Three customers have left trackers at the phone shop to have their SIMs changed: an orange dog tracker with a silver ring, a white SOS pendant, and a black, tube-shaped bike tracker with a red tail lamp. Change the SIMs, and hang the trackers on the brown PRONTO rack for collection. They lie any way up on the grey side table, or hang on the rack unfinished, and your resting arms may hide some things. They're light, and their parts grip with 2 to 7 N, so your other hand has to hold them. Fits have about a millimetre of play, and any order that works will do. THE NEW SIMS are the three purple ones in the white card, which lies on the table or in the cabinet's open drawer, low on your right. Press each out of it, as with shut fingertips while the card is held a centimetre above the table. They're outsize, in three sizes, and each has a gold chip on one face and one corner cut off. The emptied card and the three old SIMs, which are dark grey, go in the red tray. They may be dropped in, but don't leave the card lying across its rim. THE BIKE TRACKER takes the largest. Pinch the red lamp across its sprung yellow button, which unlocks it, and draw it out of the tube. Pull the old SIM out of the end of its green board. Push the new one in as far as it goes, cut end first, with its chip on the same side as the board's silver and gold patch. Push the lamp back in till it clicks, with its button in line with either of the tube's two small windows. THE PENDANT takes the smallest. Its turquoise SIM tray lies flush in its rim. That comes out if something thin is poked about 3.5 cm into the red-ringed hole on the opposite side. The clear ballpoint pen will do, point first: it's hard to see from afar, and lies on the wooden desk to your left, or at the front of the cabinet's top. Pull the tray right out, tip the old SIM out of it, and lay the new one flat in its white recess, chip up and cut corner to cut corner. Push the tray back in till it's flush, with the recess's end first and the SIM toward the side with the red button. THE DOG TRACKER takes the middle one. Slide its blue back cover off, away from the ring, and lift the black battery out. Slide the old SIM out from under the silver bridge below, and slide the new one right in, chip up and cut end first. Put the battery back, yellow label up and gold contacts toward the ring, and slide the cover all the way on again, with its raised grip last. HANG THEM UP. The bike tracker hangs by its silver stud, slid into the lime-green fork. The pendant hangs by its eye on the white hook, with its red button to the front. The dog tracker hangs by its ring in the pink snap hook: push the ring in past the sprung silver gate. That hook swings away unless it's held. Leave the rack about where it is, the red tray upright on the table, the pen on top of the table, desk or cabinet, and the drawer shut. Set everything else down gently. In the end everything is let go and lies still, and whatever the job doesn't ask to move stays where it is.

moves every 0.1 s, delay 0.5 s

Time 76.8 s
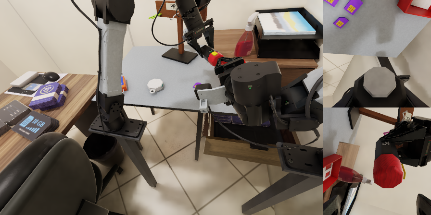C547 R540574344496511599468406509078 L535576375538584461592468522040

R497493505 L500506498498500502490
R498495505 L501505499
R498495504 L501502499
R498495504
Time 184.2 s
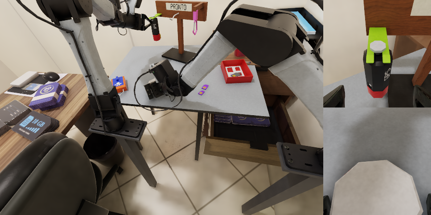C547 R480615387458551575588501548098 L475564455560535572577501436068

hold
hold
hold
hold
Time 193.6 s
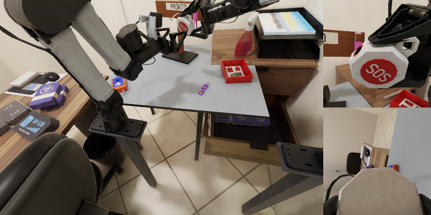C547 R517557402414531541538592509079 L509559395578485560560492420098

L516497511501499502500
L513500511
L511501510
L509501509
L506503506
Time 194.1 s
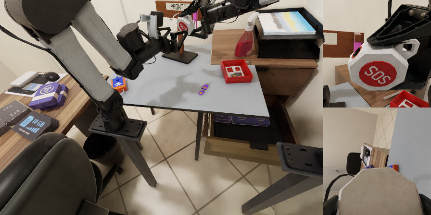C547 R517557402414531541538592509079 L511558396579485560559491420098

L505503505
L506503505
L507502506
L507503507
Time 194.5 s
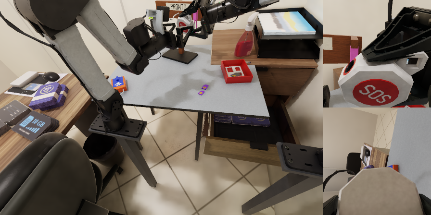C547 R517557402414531541538592509079 L516556399579485560559492420098

L506504506
L504505503
L502504501
L501504501
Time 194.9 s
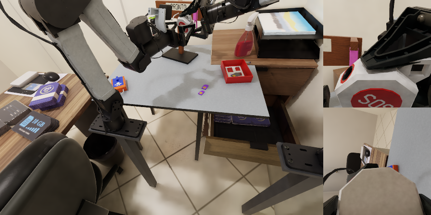C547 R517557402414531541538592509079 L518556401578485560560492420098

L501504501
L501504501
L500503501
L500503501
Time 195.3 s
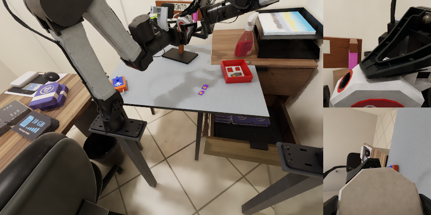C547 R517557402414531541538592509079 L519555402578485560560492420098

hold
hold
hold
hold
hold
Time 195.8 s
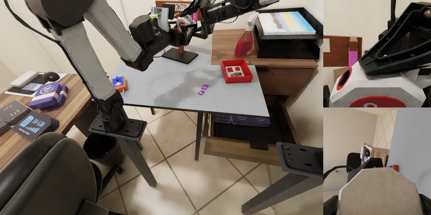C547 R517557402414531541538592509079 L519556402578486561560493420098

L500499500500500499460
L500499500500500499460
L500499500500500499460
L500499499500500500460
L500499499500500500460
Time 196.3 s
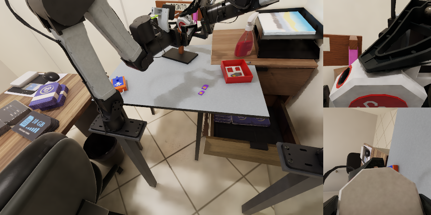C547 R517557402414531541538592509079 L519557402578487561560493421098

L500498499500500500460
hold
hold
hold
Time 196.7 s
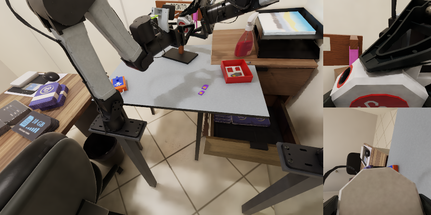C547 R517557402414531541538592509079 L519557403578487561561493421072

hold
hold
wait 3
R501500500500500499521
R501500500500500499521
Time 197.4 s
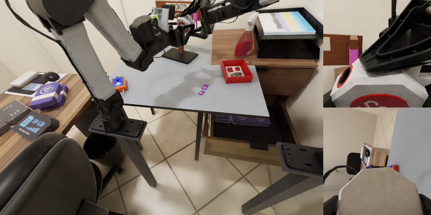C547 R517557402414531541538592509079 L519557403578487561561493421072

R500501499500500499513
R500503498 L499498500
R501504499
R501503499
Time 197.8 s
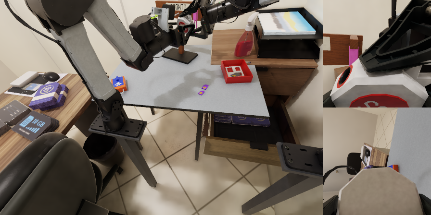C547 R517557402414531541538592509082 L519557403578487561561493421072

R512494493501500500500
R522486486502500500500
R527482483503500500500
R534479481503499500500
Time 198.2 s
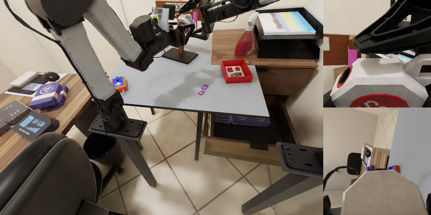C547 R517556402414531541538592510098 L520557402578487561560493421072

R536483478
R537482484506496498500
R536478490512494495500
R526477494513494495500
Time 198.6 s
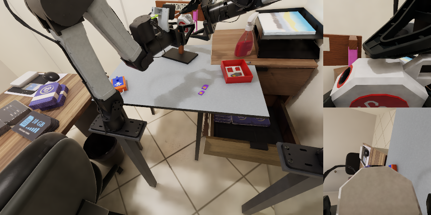C547 R521555401415532542539592509098 L520557402578487561560493421072

R522486499516492492500
R520496503518490489500
R529503505520489487460 L497503502503503506490
R535509508522489486460 L494505503505506512490
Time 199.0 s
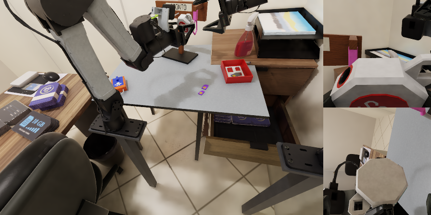C547 R532551398416533543541590511098 L520557402578487561560493421072

R526510506517491490460 L495504502505507511490
R525513506515491491468 L500501499507509511490
R527515505514491492479 L504503496507510512490
R534517507514491491494 L504505496507510513490
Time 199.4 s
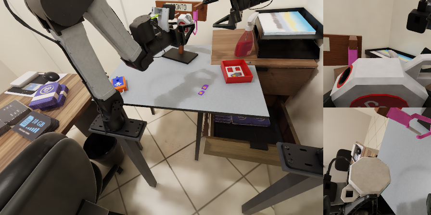C547 R540550399417537542549584523088 L519557402578487561560493421072

R537520507514492491500 L504504497508511513490
R535519507514491492500 L504503498509511513490
R534519507514491492500 L504503497509511513490
R523512505511493495500 L503500497508509509490
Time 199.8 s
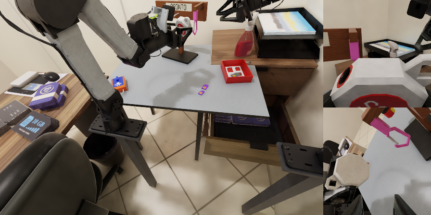C547 R550554401419540543557573539030 L518560403582496557557501418072

R523513505512492495500 L502499497508509509490
R525515505512492494500 L502502498507509511490
R533520507513492493500 L502503499508510512490
R536524507514492492500 L503502499509511513490
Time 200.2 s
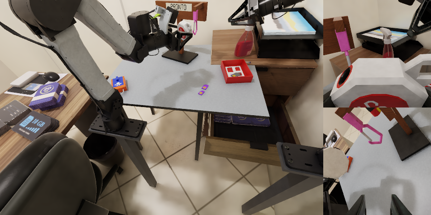C547 R562562404421545543562562549027 L519563402587507549548512413072

R535524507516491490500 L503503498510512514490
R527519505515491492500 L502501498510511511490
R526520506516491490500 L503505499510512512490
R528523506516491488500 L504512499507513515490
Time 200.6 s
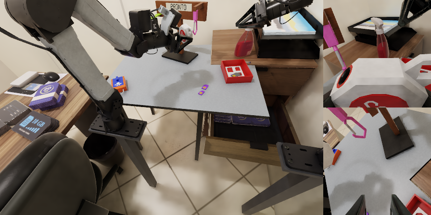C547 R571567406423547543563551558027 L519566401589516542539520410072

R523519504513493490500 L503511500506511512490
R520526501513492489500 L507512498508513513490
R518532498513492488500 L510516494508514516490
R513528497509493492500 L510512495507512512490
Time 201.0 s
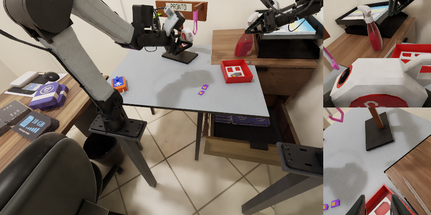C547 R583575409426550545565536567027 L520570400589529535526529408072

R515537496508494492500 L509511496508512512490
R516544497509493492500 L507514497506512515490
R513542496507494494500 L506514498505511513490
R507547494502497498500 L506513500507511513490
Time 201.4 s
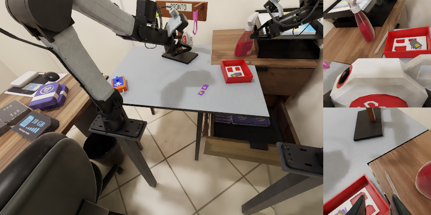C547 R590581410428552547562517576027 L521573399587542528512536408072

R501549495499499501500 L505514499507512514490
R498546494495501503500 L506514498505511513490
R494534491493500505500 L506515499506512514490
R490519490494499505500 L505517498506513517490
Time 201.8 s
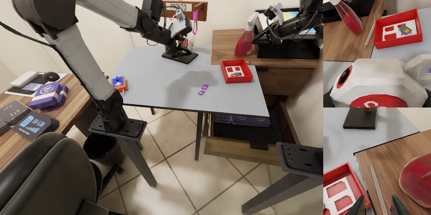C547 R594589412431553549558499582027 L522577398582553521496541409072

R491510492496499505500 L505519498507514519490
R493509492497499505500 L505520499508515520490
R494509491496499505500 L505520499508515520490
R493509491496499505500 L504521499508515520490
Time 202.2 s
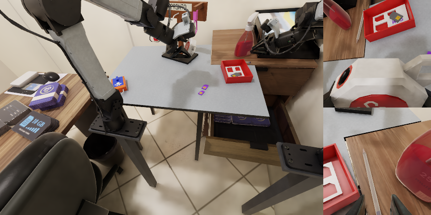C547 R596600413432553550556494582027 L523579397575564516481545413072

R493509491496499505500 L503521499508515521490
R493509491496499505500 L502522500507515521490
R494508492496499505500 L503522500507514521490
R496506495497500504500 L502523500507514522490
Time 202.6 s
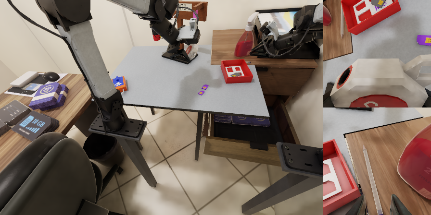C547 R596602413432553550556494582027 L524584396562577511461543419072

R497503497498500502500 L501523499507514522490
R499501498 L500523499507514523490
L500523500506514523490
L500523500506513523490
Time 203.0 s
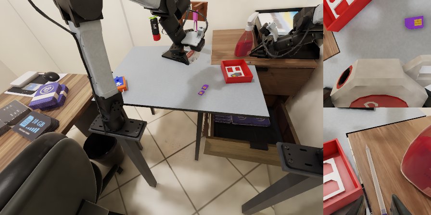C547 R595603412431553549556497583027 L524588395546588510440539430072

L499522500506513522490
L498521500506512520490
L497518500504510517490
L497517501504508516490
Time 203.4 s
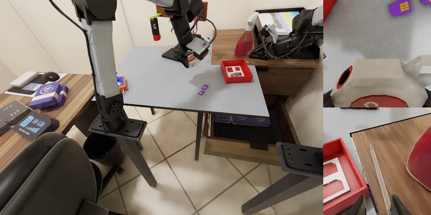C547 R595604411429552548556500583027 L525593394526596511423528442072

L498516501504507515490
L499517501504508515490
L498516500502506513490
L498514500501504509490
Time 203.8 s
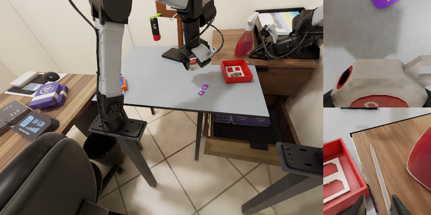C547 R595604411429552548556500583027 L527597394509598516412516455072

L498511500500502506490
L498510499499501505490
L498510498498501504490
L499511497497501504490
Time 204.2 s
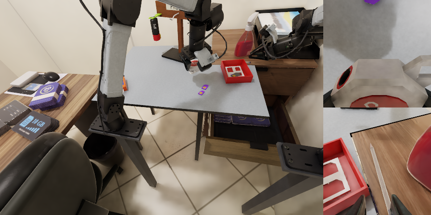C547 R594604411429552548556500583027 L527600394499598521408507462072

L498511497497501504490
L498511497497501504490
L498510496498501504490
L499505497
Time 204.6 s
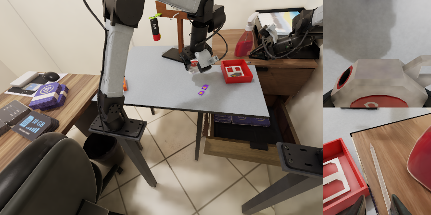C547 R594604411429552548556500583027 L527600395496597524407505464072

hold
hold
hold
hold
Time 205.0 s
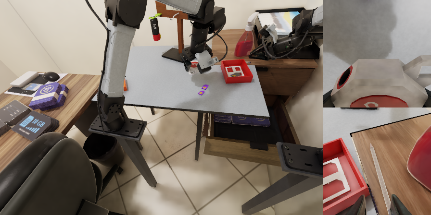C547 R594604411429552548556500583027 L527602395494597522407503464072

hold
R513500506502501499500
R523499511503502498500
R529498516505502497500
R533495518507503496500
R520496513505502497500
R505499507503500499500
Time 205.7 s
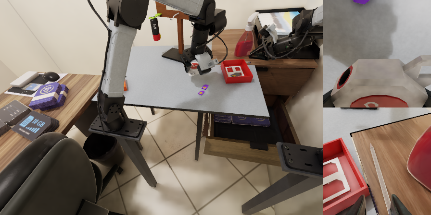C547 R594604411429552548556500583027 L527603394493597522406501465072

R497502505
R496503504501499500500
R495504502500499501500
R492506501
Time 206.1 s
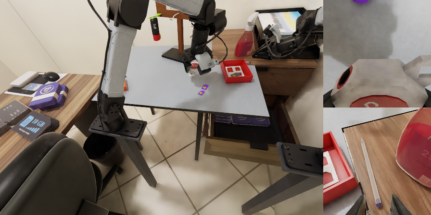C547 R601605413431553550558499581027 L527603394493597522406501465072

R490507500499498502500
R488509498498498502500
R491507499
R493506499
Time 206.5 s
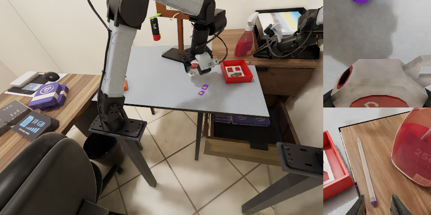C547 R601604413431552550558498581027 L527603394493597522406501465072

R496505501
R496505500
R496504501
R497504501
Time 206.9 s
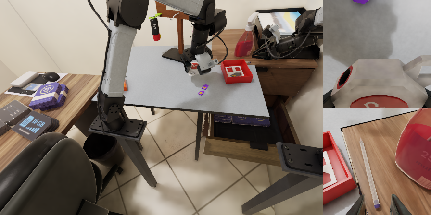C547 R599605413431553549557498582027 L527603394493597522406501465072

R497503501
R498501501
R499499501
R499498501
R499498501
hold
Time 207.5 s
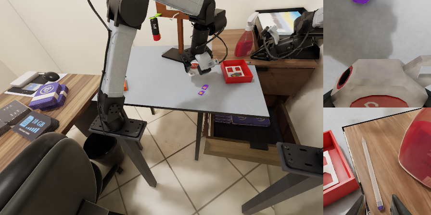C547 R598607413430553548557500582027 L527603394493597522406501465072

hold
hold
hold
hold
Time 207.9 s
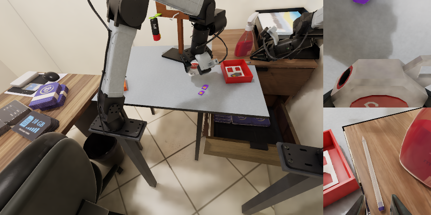C547 R598607413430552548557500582027 L527603394493597522406501465072

R499505502
R497511504
R497511502
R496512501
R497511502
R497511502
R498510500
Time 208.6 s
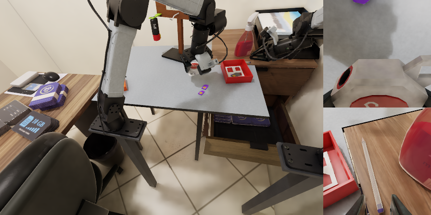C547 R597607414430552549556499583027 L527603394493597522406501465072

R498509500
R498508501
R498510500
R497511500
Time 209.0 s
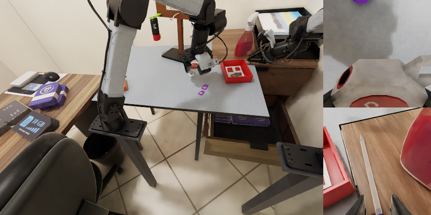C547 R596611415429551549556499583027 L527603394493597522406501465072

R498510499
R500507498
R501506498
R502505498
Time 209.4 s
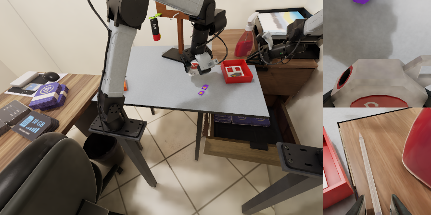C547 R595613415429551549556499583027 L527603394493597522406501465072

R502505498
R502505498
R502505498
R502504498
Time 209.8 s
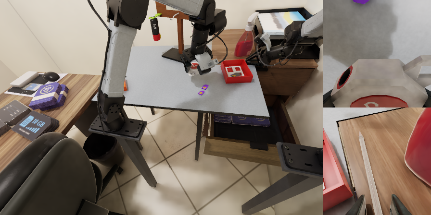C547 R594614416429551548556499583027 L527603394493597522406501465072

R502504498
R501502499
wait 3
R501501500500501500474
R501501500500501500474
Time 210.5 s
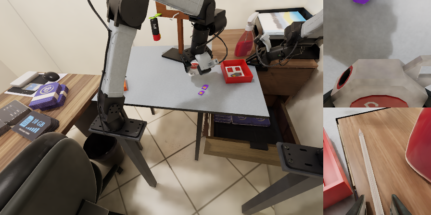C547 R594615415429552548556500583027 L527603394493597522406501465072

R501501500499501499493
R501501500499501499495
R501501500500501499495
R501501500500501499495
hold
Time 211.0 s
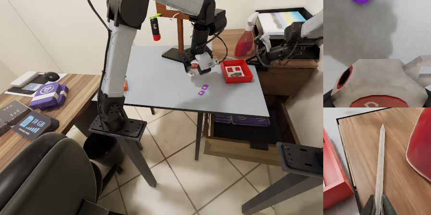C547 R594615415429551548556500583006 L527603394493597522406501465072

hold
hold
hold
R501478500501500498495
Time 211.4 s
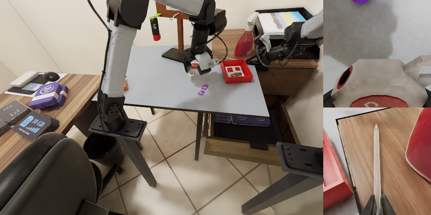C547 R594615415429551549556500583006 L527603394493597522406501465072

R502455500503500498495
R501442494505500498495
R500432491509499499495
R494429481509497501495
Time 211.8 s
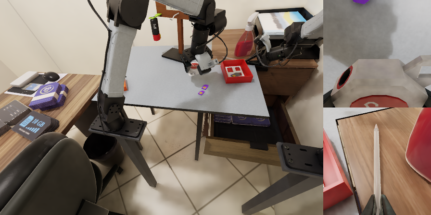C547 R594615415429551549557500582006 L527603394493597522406501465072

R489431474509495501495
R481446470509493501495
R476460471511491501495
R472471470510491501495
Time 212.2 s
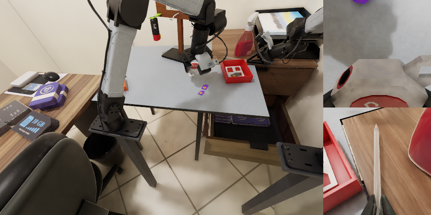C547 R595610412432556547559503581007 L527603394493597522406501465072

R476475481509492502495
R475475481509492502495
R475475479510492502495
R471477471509491502495
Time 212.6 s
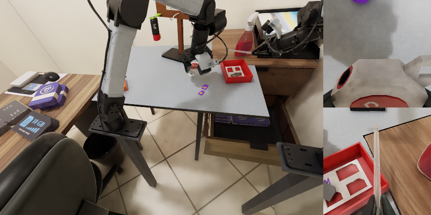C547 R592596402432556547558501582006 L527603394493597522406501465072

R476476481509492502495
R476478481508492503495
R474480479508492503495
R470482473507492504495
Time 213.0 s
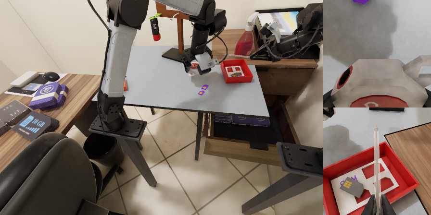C547 R585596392430557544554501584007 L527603394493597522406501465072

R476481481507493504495
R481490491505495504495
R484497499504496504495
R484502500503496504495
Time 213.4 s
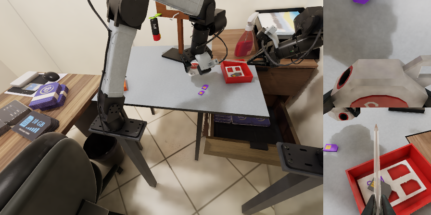C547 R578596382428557540549500587006 L527603394493597522406501465072

R486504501501497504495
R488505500500497505495
R489503500500498505495
R489500501500497505495
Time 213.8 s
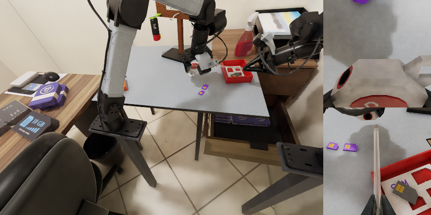C547 R572597375427556538545499589006 L527603394493597522406501465072

R489499501500497505495
R490498502501497504495
R491497503502497504495
R491494505503497504495
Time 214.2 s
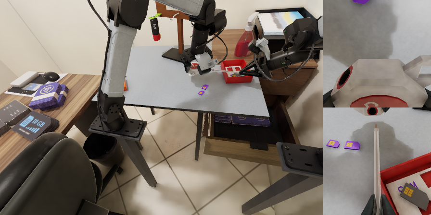C547 R570601374426557537544499590007 L527603394493597522406501465072

R492492507503497504495
R492491506503497504495
R493490505503497504495
R493489506504497504495
